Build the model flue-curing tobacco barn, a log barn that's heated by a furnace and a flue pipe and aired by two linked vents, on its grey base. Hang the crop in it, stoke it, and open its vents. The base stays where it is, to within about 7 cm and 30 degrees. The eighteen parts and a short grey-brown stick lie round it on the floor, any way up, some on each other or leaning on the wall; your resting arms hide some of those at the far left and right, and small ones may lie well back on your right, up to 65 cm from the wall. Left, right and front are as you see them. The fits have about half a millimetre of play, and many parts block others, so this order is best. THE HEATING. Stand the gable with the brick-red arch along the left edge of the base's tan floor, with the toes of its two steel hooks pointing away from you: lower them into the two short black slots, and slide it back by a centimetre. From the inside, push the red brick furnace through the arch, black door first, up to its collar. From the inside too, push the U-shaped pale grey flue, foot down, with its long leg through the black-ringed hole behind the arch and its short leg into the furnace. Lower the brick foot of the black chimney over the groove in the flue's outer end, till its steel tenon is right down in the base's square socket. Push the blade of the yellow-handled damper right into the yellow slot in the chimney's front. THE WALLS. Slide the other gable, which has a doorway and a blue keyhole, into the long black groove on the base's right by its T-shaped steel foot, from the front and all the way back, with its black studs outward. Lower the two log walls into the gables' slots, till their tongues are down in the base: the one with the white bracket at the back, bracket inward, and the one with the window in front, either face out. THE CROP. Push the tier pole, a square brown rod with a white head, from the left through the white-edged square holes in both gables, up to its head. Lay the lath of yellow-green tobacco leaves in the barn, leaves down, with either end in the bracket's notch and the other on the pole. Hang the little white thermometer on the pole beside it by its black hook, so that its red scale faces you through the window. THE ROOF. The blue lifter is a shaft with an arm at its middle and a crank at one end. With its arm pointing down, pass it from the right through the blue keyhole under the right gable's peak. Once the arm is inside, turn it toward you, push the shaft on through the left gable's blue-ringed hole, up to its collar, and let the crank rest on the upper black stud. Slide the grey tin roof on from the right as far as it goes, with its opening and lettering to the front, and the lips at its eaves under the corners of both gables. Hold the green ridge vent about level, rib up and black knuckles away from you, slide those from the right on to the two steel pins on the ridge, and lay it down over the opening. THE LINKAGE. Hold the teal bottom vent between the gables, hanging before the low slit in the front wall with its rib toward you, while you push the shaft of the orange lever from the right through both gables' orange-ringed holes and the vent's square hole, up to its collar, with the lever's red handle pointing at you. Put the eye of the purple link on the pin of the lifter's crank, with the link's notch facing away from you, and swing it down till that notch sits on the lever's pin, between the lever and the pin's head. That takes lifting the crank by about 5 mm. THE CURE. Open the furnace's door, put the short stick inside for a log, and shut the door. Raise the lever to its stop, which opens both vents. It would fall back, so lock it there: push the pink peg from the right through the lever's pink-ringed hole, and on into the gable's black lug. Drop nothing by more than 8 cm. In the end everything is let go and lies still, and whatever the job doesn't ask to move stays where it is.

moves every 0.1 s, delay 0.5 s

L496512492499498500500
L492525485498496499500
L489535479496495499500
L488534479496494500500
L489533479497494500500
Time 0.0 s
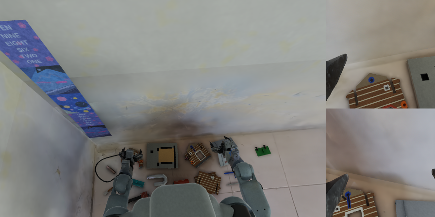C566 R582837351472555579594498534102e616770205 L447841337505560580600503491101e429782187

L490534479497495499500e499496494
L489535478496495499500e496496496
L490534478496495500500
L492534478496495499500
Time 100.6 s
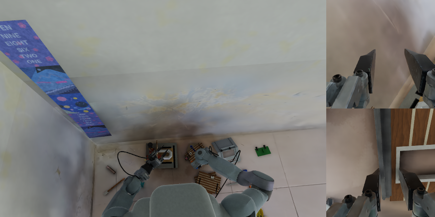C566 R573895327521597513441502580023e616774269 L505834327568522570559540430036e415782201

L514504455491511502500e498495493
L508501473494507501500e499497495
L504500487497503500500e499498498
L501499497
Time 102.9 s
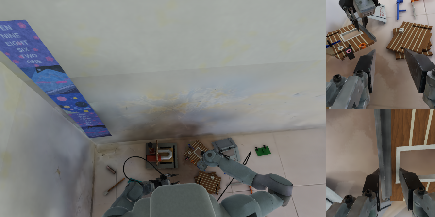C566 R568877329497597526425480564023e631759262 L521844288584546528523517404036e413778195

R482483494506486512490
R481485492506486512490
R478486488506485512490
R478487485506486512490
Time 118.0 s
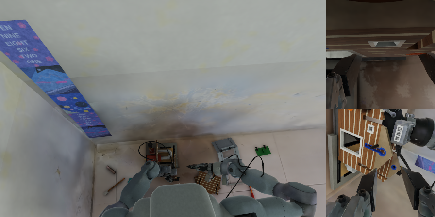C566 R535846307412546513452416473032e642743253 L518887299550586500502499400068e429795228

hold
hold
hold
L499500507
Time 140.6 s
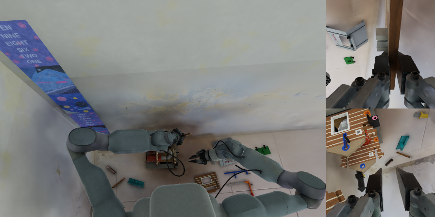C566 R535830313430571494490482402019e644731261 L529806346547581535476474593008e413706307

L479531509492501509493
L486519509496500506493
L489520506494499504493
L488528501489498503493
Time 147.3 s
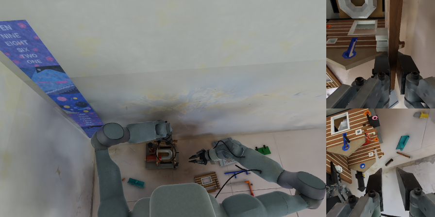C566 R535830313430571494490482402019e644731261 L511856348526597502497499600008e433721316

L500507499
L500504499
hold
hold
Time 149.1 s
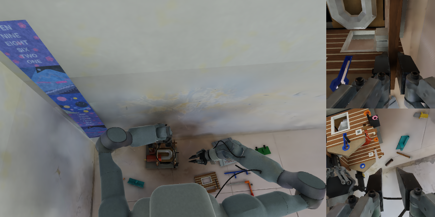C566 R535830313430571494490482402019e644731261 L511868348526597502497499600008e435733314

L500502500e498506498
L500502500
L500502500
L500503500
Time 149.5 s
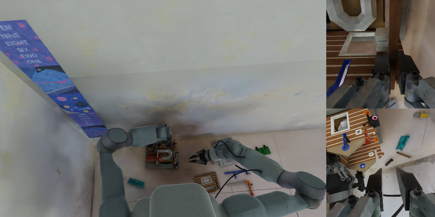C566 R535830313430571494490482402019e644731261 L511870348526597501497499600008e435734314

L500502500
L500502500
L500503500
L500502500
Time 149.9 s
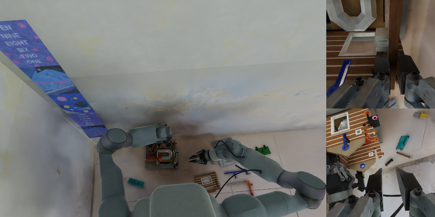C566 R535830313430571494490482402019e644731261 L511870348526597501497499600008e435735313

L500502500
L500503500
L500503500
L500502500500500500515
L500502500500500500515
L500502499500500500513
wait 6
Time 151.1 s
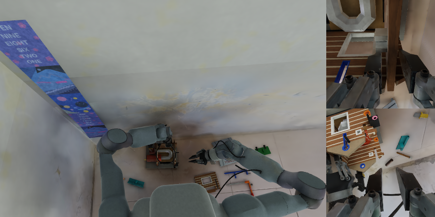C566 R535830313430571494490482402019e644731261 L511870348526597502497499600022e435736313

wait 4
R505512493498507496540 L496487500
R511524487497515493540 L493475500
R512530477496516493540 L492467504
R512530475495516493521 L495466503
R512529477495517492509 L498479501
R512529477496517492500 L500492501
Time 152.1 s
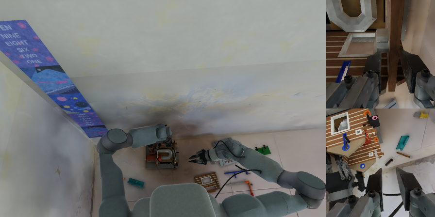C566 R536832314432573497485482403029e644730260 L511869347526597501498500600022e434734313

R510529477496516493500
R511530476495516493500
R510529478495517493500
R511530477496517492500
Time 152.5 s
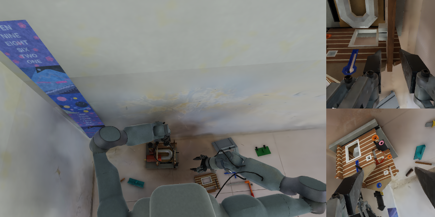C566 R542844308442581510458481411068e645729256 L508858348526597501498499600022e429727313

R511530477496516492500
R510529477495516493500
R511529480496517493500
R513530480496517492500
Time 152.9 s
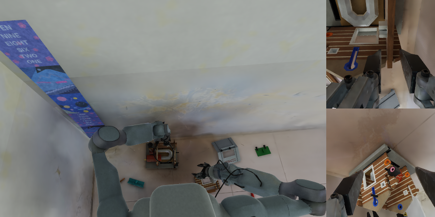C566 R547856301455587520435483426068e645733255 L508858347526597501498499600022e428727313

R512529480496515493500
R510524484497513494500e491523489
R509519487498511495500e492519489
R504510493499506498500
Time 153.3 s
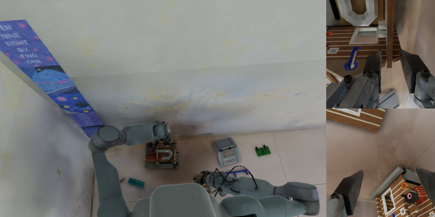C566 R553868294471592525417488446068e642741254 L508858348526597501497499600022e428726313

R504509495499505498500
R506509496499506497500
R504509494499505497500
R504508496499504498500
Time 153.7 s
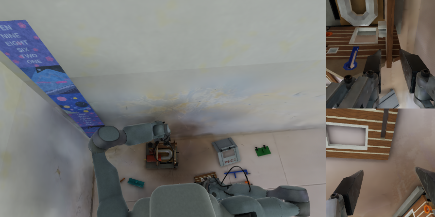C566 R557878287484595525407494464068e639750252 L508858348526597501497499600022e428726313

R504507497499504498500
R505506498500504498500
R503506497500504498500 Le504497502
R504506496499504498500 Le504496502
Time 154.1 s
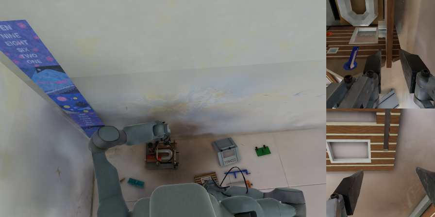C566 R558881285489596525405497470068e637754250 L508858348526597501497499600022e428726313

R502504498
R502501500
hold
hold
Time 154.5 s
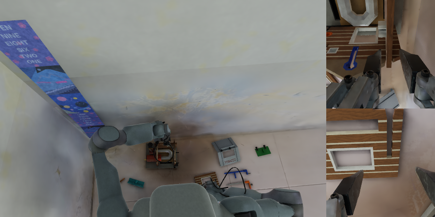C566 R560884284493597524403499476068e636756250 L508858348526596501497500600022e428726313

hold
hold
hold
hold
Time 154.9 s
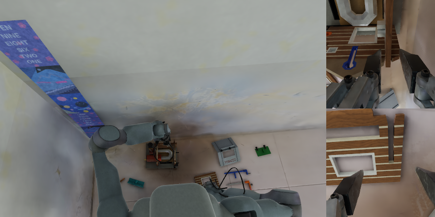C566 R560885283494597524403499477068e635758249 L508858348526597501497499600022e429725314

R500508502
R499515503
R499514503
R500511504
R500510503
R499509503
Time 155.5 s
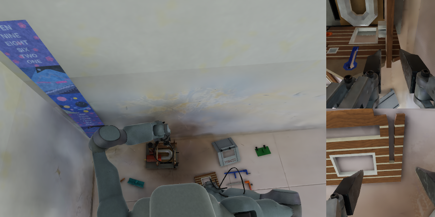C566 R560886283494597524402499478068e635758249 L508858348526597501497499600022e429725314

R499506502
R499505501
R499507501
R499508502
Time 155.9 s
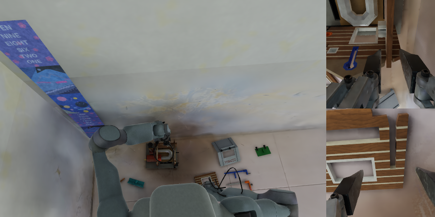C566 R560891284494597524402499478068e633761249 L508858348526597501497499600022e429725314

R499508502
R500505501500499500460
R500502500500499500460
R500501500500500500460
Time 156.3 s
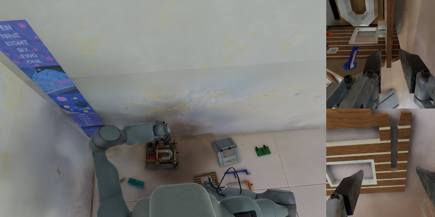C566 R560893285494597524402499478068e632762250 L508858348526597501497499600022e429725314

R500501500500500500460
R500501500500500500460
R500501500500499500460
hold
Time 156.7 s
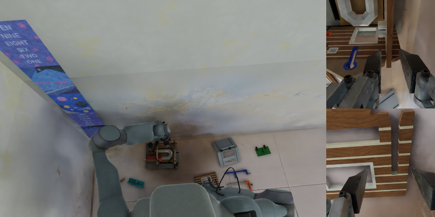C566 R559895286494597524402499478047e631764250 L508858348526597501497499600022e429725314

hold
hold
hold
R500488500 L500479494496494498500
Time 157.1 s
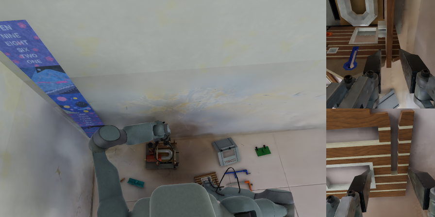C566 R559895286494597524403499478047e632762250 L508858348526597501497499600022e427724313

R500476500 L499458488492488495500
R489461504504498503490 L500447489491486493500
R478452509507496506490 L502447486491486493500
R468453511510494509490 L503448485491486493500e476469489
R463457513512492510490 L502449486492486493500e479465489
R462460509512492511490 L497456488492487495500
R463460509512492511490 L497464485491487494500
R468466507510493509490 L501473487493489494500
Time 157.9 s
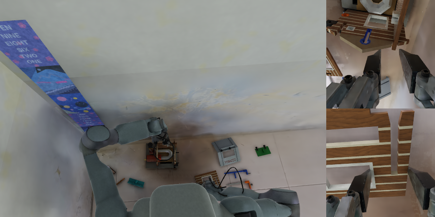C566 R557881287490595528403498475047e635758250 L506840342533594495477514596022e418717310

R472471507509494508490 L500481489494490495500e491481492
R475474506508494507490 L501484489494491496500e496476495
R476474506508494507490 L495489491495492498500
R475472508509494508490 L497491490494491496500
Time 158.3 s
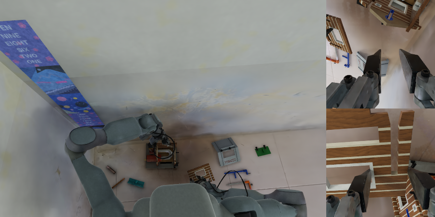C566 R542864294473586544408490463047e638753249 L507822337544589490460529587022e409707305

R476473508508495507490 L498493489494490496500e493488493
R476474508508495507490e500501496 L500494489494491496500e497485495
R474472509509494508490e499502496 L497495489494492497500
R476473509509495507490 L497495490494490496500
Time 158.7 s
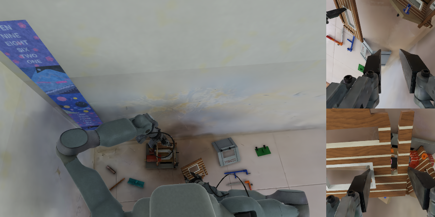C566 R531853298460576552413486453047e639751249 L507815333551585490450539577022e404702301

R476473509509495507490 L498495489494490496500
R474472509508494508490 L499496487493491496500e494493493
R477474509508495507490 L500497488493492496500e497491495
R486482507506497504490 L498498492496495498500
